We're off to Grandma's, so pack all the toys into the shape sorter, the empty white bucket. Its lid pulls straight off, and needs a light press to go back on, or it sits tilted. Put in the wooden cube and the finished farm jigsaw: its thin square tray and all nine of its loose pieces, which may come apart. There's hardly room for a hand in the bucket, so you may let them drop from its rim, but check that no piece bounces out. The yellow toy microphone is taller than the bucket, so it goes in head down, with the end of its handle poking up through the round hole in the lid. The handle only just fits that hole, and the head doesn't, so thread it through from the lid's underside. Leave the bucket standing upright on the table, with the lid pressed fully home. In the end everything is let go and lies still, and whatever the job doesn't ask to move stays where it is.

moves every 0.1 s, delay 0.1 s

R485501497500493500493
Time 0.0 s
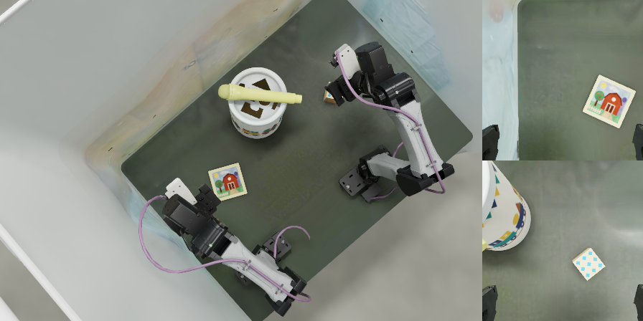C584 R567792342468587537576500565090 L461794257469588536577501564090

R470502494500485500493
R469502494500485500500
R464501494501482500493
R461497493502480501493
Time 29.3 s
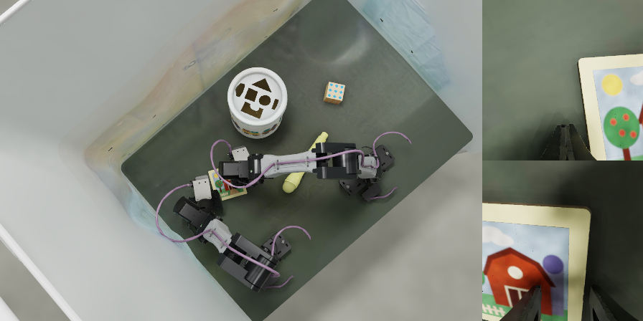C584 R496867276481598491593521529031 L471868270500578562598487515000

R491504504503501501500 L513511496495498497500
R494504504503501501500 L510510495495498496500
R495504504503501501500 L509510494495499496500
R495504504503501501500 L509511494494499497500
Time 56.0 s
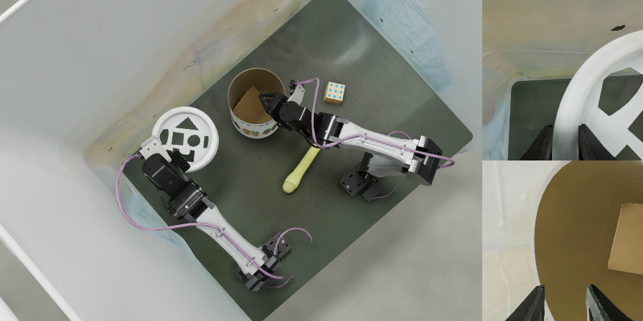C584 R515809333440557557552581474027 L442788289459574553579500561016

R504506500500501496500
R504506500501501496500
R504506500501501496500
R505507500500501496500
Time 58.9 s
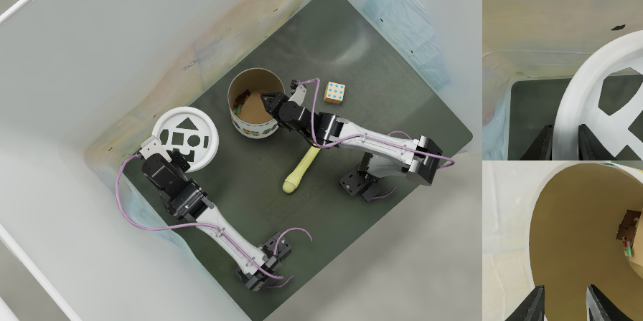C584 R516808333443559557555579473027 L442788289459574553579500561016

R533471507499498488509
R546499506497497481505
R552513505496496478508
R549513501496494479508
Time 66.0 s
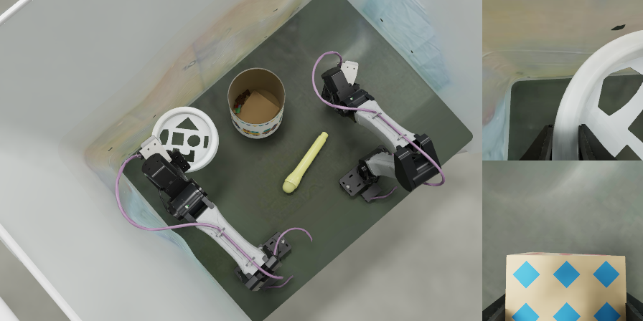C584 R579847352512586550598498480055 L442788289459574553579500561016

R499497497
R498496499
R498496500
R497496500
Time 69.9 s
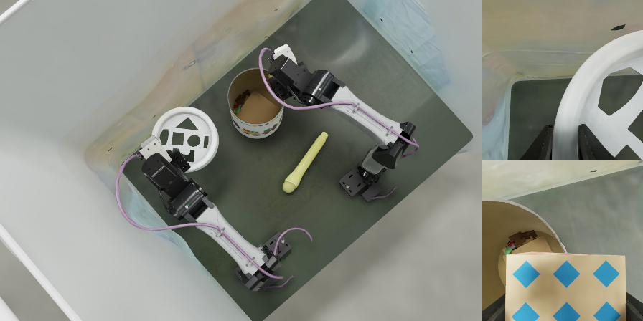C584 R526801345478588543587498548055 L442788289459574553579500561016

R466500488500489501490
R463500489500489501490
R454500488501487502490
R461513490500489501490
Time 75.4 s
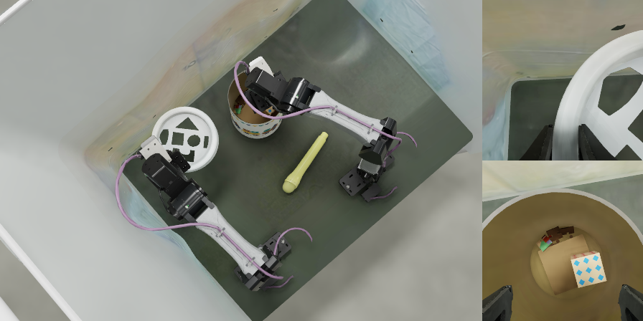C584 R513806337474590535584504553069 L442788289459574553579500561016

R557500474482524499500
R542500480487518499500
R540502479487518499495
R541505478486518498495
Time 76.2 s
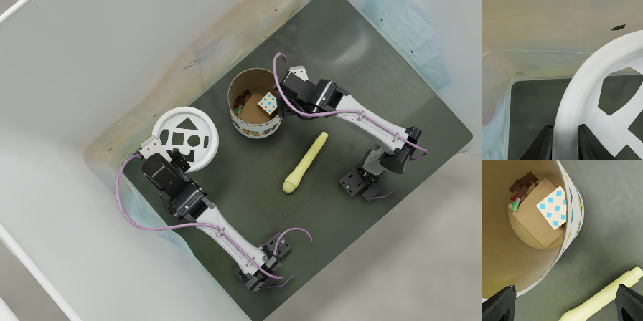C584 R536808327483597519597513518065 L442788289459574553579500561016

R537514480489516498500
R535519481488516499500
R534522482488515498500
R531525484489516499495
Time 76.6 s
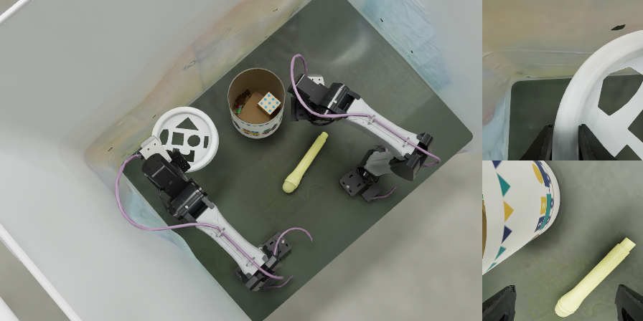C584 R547814322488599510599512501065 L442788289459574553579500561016

R527527485490516500495
R526529486490515500500
R525531488490516500500
R523533489490516500500
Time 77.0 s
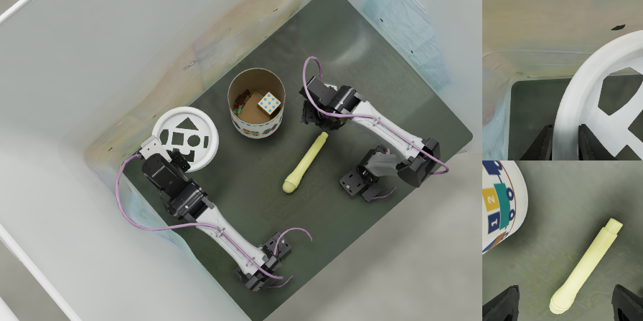C584 R556823318490599501598510484061 L442788289459574553579500561016

R520531490490515500500
R520531489490515500500
R519532490489516500500
R517528490491514500500
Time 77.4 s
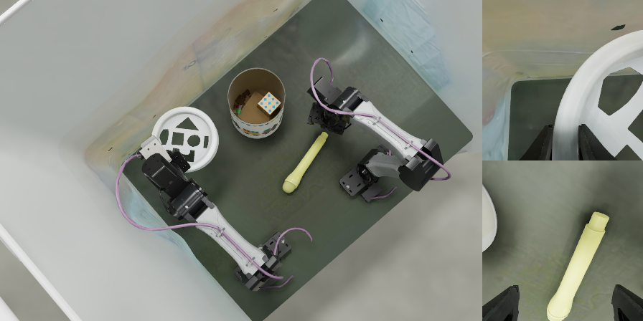C584 R562835316491599493595507468061 L442788289459574553579500561016

R517527490490515500500
R515525490491514501500
R516525490490514500500
R512517490493510500500
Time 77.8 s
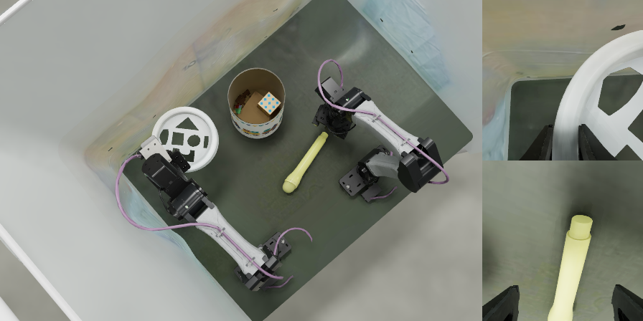C584 R568844315489598485588503453061 L442788289459574553579500561016

R507514492495506500495
R505514493496504500495
R506515493496503499500
R506514493495503498500
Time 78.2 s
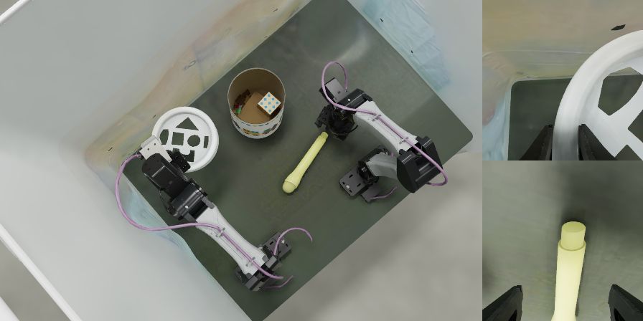C584 R569849314487598483585503448056 L442788289459574553579500561016

R506513493495503498500
R506512492495503498500
R507512491496502498500
R507512491496502498500
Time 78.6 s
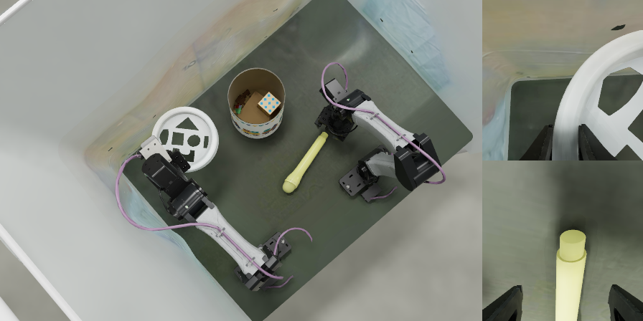C584 R570852314486597482584502446056 L442788289459574553579500561016

R507510492496502498500
R506507492496502498500
R506504492496501498500
R506503491496501498500
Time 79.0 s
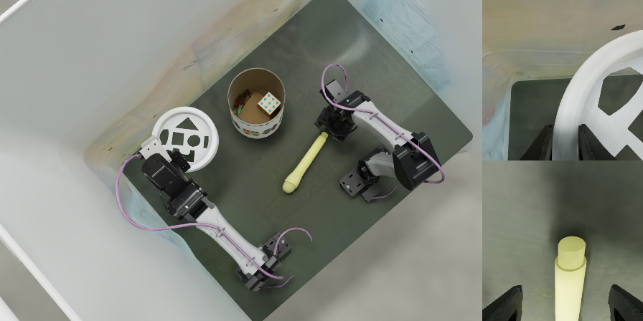C584 R570854314485597482584503445056 L442788289459574553579500561016

R507503490495501497500
R507503490495501497500
R507503490495501497500
R507502490495501497500
R507502490495501497500
R507502490495501497500
R507502490495501497500
R507502490495501497500
R507502491495501497500
R507502491496501497500
R506501492496501498500
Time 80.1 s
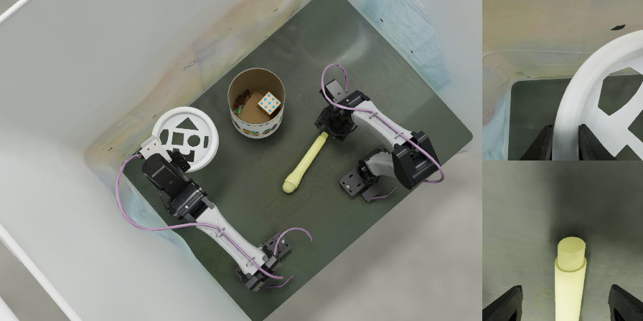C584 R570855314485597481583502445056 L442788289459574553579500561016

R505501492497500498500
R505501493497500498500
R505501493497500498500
R505501493497500498500
R505501493497500498500
R505501493497500498500
R504501493497500498500
R504500494
R503500496
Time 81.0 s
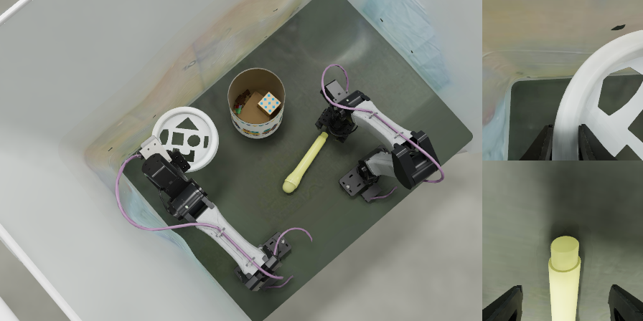C584 R571855313486597480583500444056 L442788289459574553579500561016

R502500497
R501500497
R501500498
R500512498
R499524498499501499500
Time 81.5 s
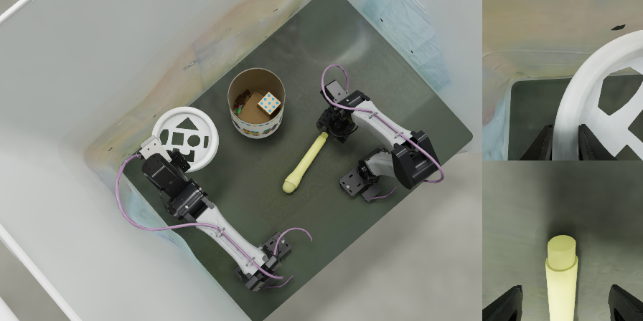C584 R571855312487597479583499444056 L442788289459574553579500561016

R498531499
R495530503
R492521507505501503500
R491516508505500504500
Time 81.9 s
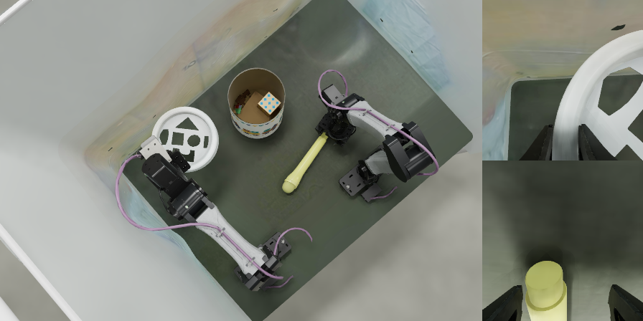C584 R573864310490596475582494443056 L442788289459574553579500561016

R492509508504500503460
R493505507503500502460
R495502505503500502473
R495501504503500502485
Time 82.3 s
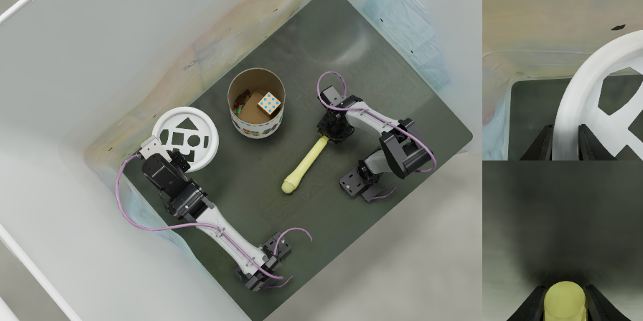C584 R572867311488596477582496443025 L442788289459574553579500561016

R495501504503499502485
R495501504503499502485
R495491504503499502490
R495481504503499502490
R495459504503499502490
R495440504
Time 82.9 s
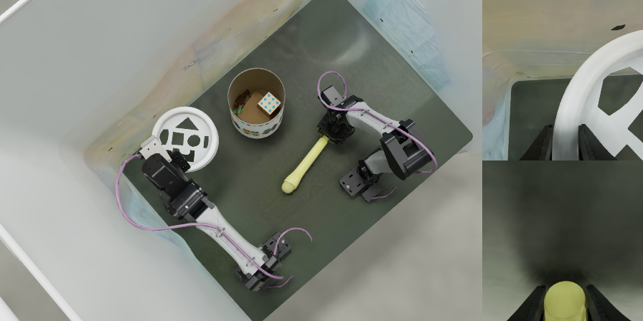C584 R572865311488597477582497442025 L442788289459574553579500561016

R497450502
R502470495
R506491489496499497490
R504496492496499497490
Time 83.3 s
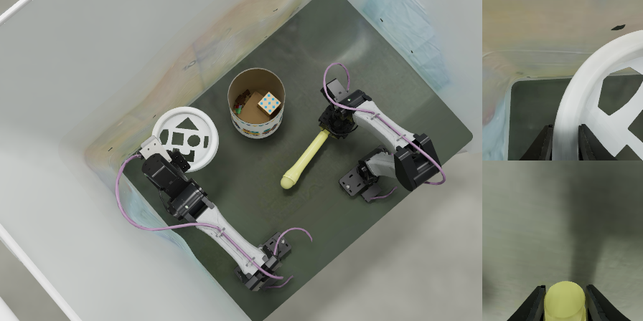C584 R570852313485597481582501442025 L442788289459574553579500561016

R501496497
R499496498
R498496500
R498496501
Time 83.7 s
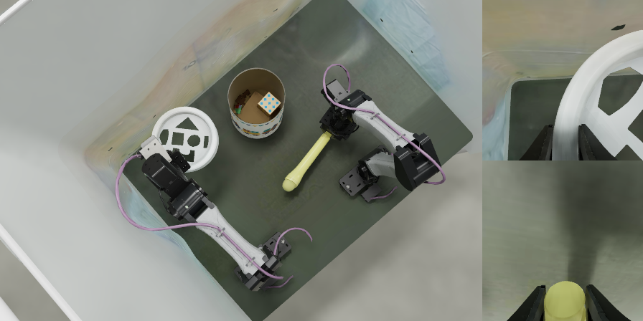C584 R571852312487597478582498442025 L442788289459574553579500561016

R498496501
R498496501
R498496501
R498496501
R498496501
R498496501
R497497502
R498498501
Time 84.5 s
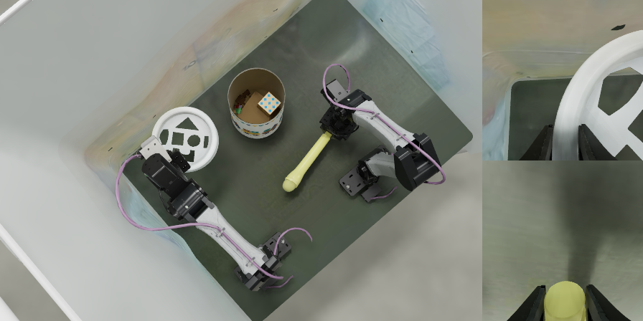C584 R571852312487597478582498443025 L442788289459574553579500561016

R499498501
hold
R499499501
hold
R499499501
R499499501
R499499501
R499499501
R499499501
R495481503509497500490
R491464504516494499490
R488448507523492499490
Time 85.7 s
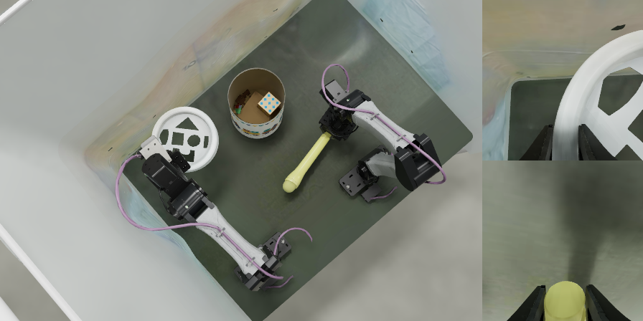C584 R570850312488597481584499445025 L442788289459574553579500561016

R490444508524493498490
R494448508524495496490
R496451509523495494490
R495451512525496495490
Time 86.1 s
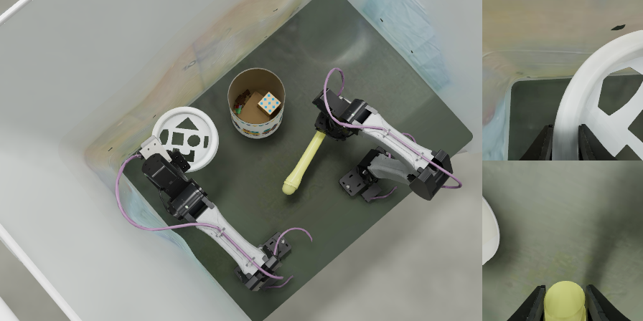C584 R563831313487599503590513458025 L442788289459574553579500561016

R493449516526496496490
R491448519527496497490
R489447521528495497490
R487447522528495497490
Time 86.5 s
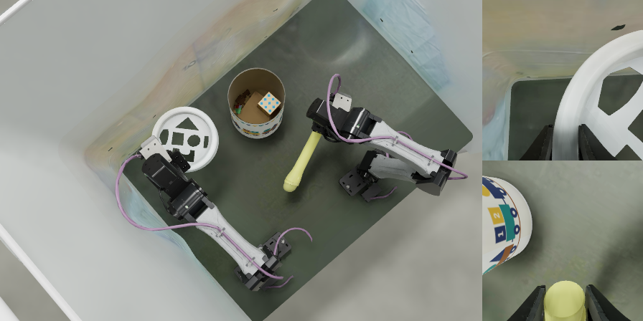C584 R558815315488596526594520471025 L442788289459574553579500561016

R485447523529495497490
R485444523529495497490
R483441522530495498490
R482437521530494498490
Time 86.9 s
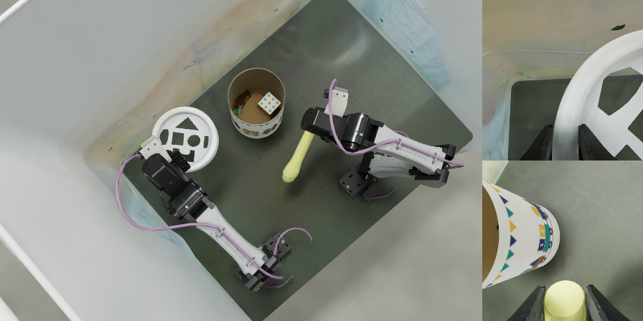C584 R552798318485587547596524485025 L442788289459574553579500561016

R482436519531494498490
R482435517531494498490
R482434515532494497490
R481434513532494497490
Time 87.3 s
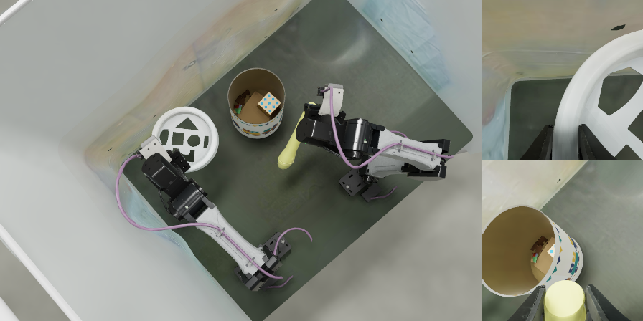C584 R544779320479573565596526501025 L442788289459574553579500561016

R480435511532495497490
R479439509532495497490
R478442508533496497490
R475449507533496497490
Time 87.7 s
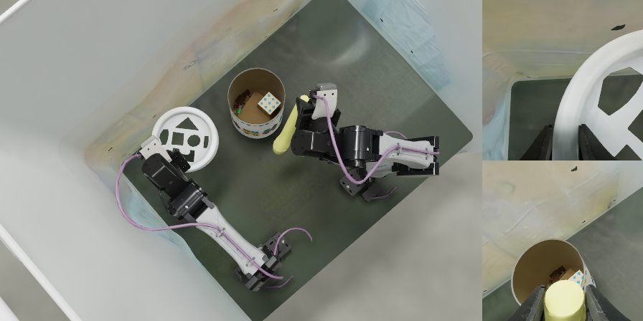C584 R537762320473554580596522518025 L442788289459574553579500561016

R471452506533496499490
R467459506533497500490
R465466505532497501490
R466470505532497503490
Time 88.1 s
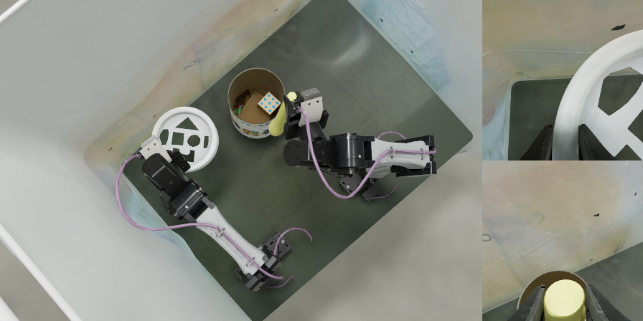C584 R527754320467533589594506532025 L442788289459574553579500561016

R468469505531496507490
R472478506528497509490
R474491508526498509490
R483503509520499510490
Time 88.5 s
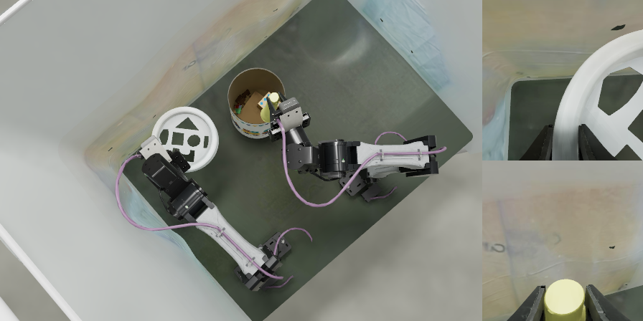C584 R516756320461514591591492541025 L442788289459574553579500561016

R493509509515500512490
R502510510509501515490
R507505509506501517490
R509505507503501518490
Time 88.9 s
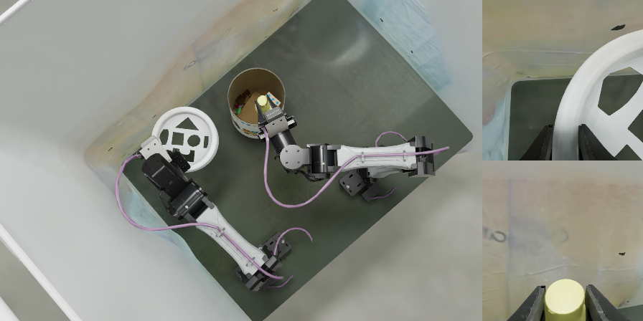C584 R511769321459504591589482541025 L442788289459574553579500561016

R509512507501501517490
R508504506500501515490
R507509505500501513490
R506514504499501513490
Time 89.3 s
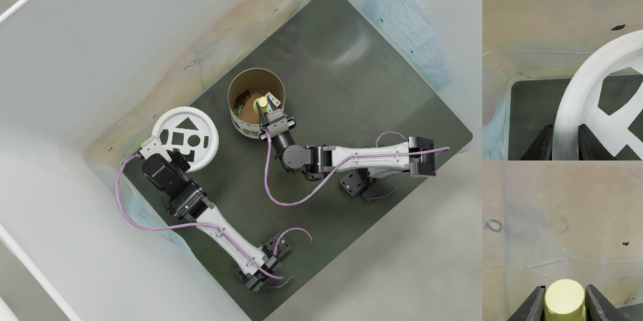C584 R512777322459501591590486540025 L442788289459574553579500561016

R505516503499501511490
R504521502498501510490
R503524501498501511490
R503531500498501510490
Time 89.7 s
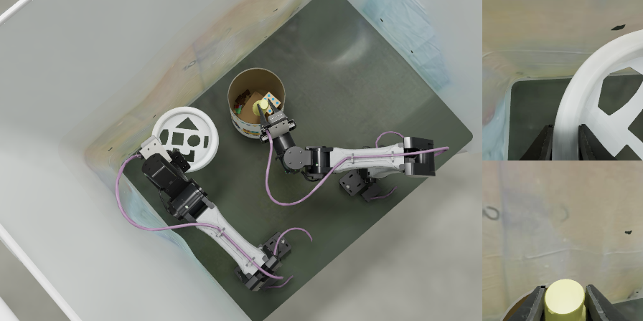C584 R513784322459501591591488541025 L442788289459574553579500561016

R502531500498501509490
R503519501498501510490
R504511502498501511490
R504509503498501511490
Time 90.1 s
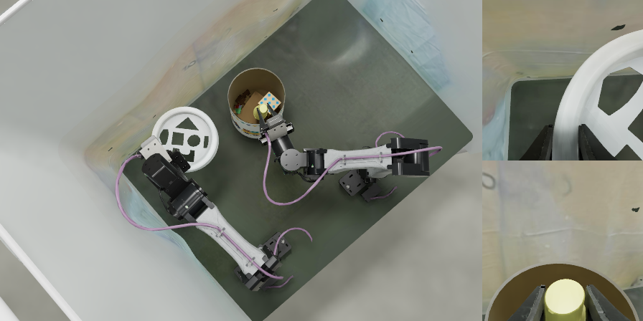C584 R514796322459503591590487541025 L442788289459574553579500561016

R503510503498501510490
R503508503498501509490
R503505502499501508490
R503503501500501508490
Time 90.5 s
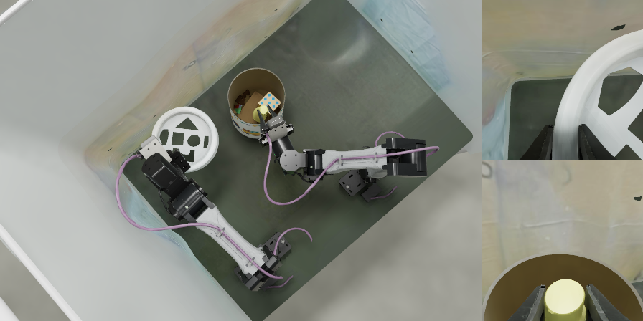C584 R514800322459504591591489541025 L442788289459574553579500561016

R502505501501501507490
R503505501502501506490
R503503500503501506490
R504499500502501506490
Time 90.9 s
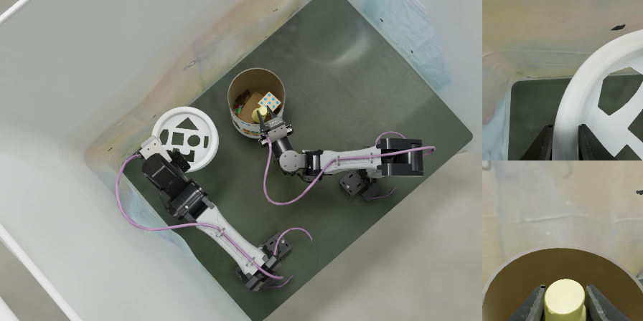C584 R514804322459503591591489541025 L442788289459574553579500561016

R503495500502501507490
R504493501501501507490
R504494501501502506490
R504496501501502505490
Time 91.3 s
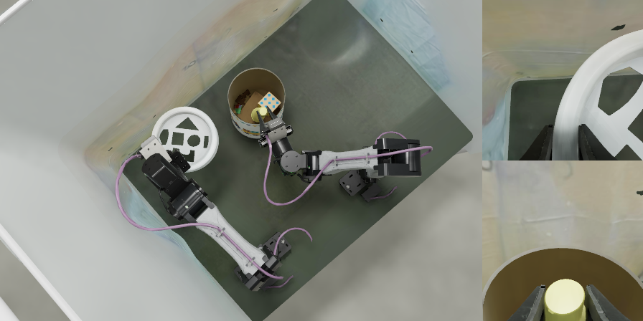C584 R514804322459502591591490541025 L442788289459574553579500561016

R504496501501502505490
R504496501501501505490
R505496501500501505490
R505496501500501505490
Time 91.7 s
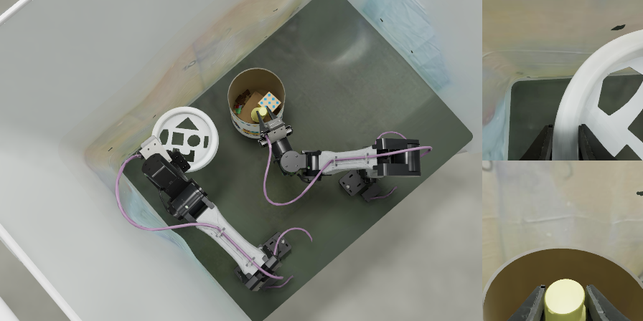C584 R513804322459501591591490541025 L442788289459574553579500561016

R505496501500501505490
R505496501500501505490
R505496501500501505490
R505496501500501505490
R505496501500501505490
R505496501500501505490
R504495501500501505490
R503494501500501505490
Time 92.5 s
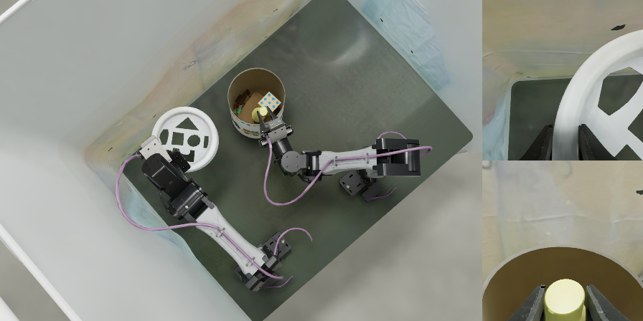C584 R514805322459501591591490541025 L442788289459574553579500561016

R502494501500501504490
R502495501500501503490
R502496501500501503490
R502496501500501503490
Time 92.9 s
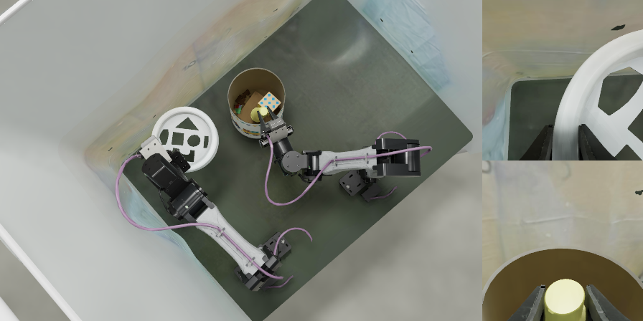C584 R514804322459501591591491541025 L442788289459574553579500561016

R502496501500501503490
R502496501
R502497501
R502497501
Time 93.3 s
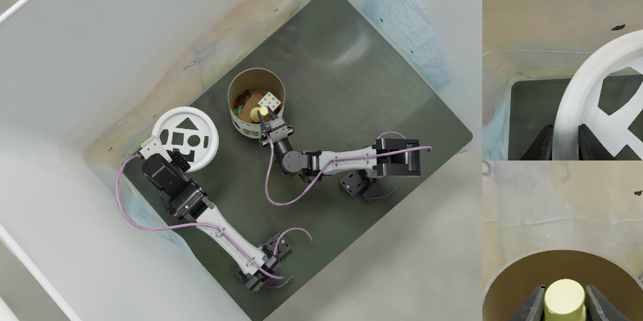C584 R514804322460500591591492540025 L442788289459574553579500561016

R502498501
R502498501
R502498501
R503499498502501502490
R504500496503501503490
R504501496503501502490
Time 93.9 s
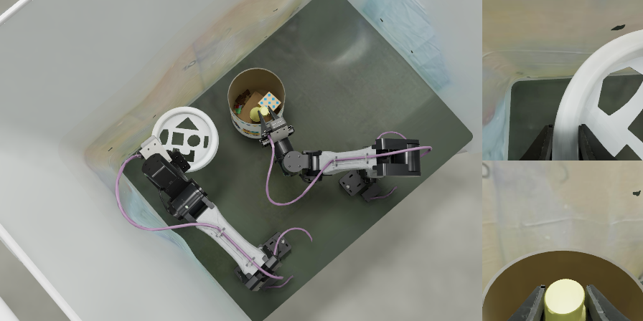C584 R515803322460499592591494540025 L442788289459574553579500561016

R502502495504501502490
R503502495505501502490
R502502495504500502490
R502500497503500501490
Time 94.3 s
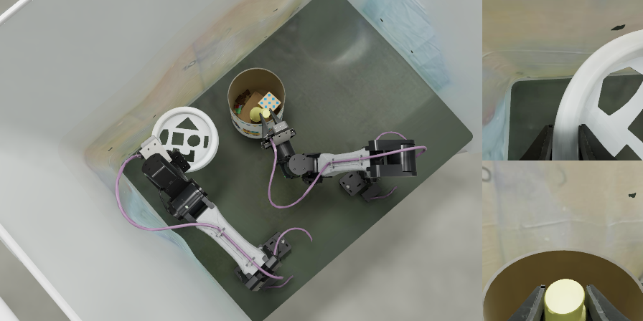C584 R516805320460495592592494539025 L442788289459574553579500561016

R501497499
R500498499501500501527
R499500499501500499527
R498502499501500499520
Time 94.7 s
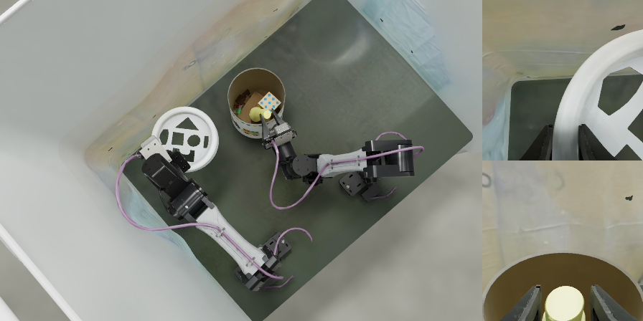C584 R517804320461493592592496539041 L442788289459574553579500561016

R498503499
R498504499
R497505499501499497500
R497505499501499496500
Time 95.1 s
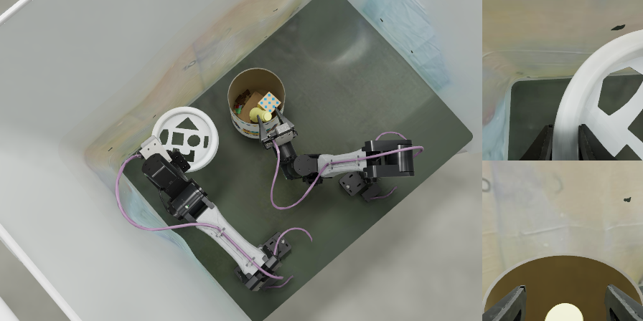C584 R517803320461492592592498539051 L442788289459574553579500561016

R497506499501499496500
R497506499501499496500
R497506499501500496500
R498506499501500496500
R497506499501500496500
R497506499501499496500
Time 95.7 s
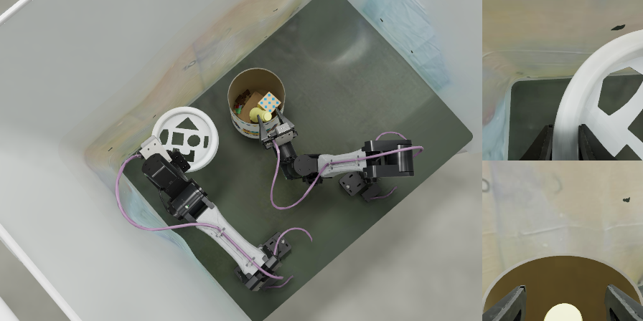C584 R517803320462492592592498538051 L442788289459574553579500561016

R497506499500499496500
R497506499500499496500
R497506499500499496500
R497505499501499497500
R497505499501499497500
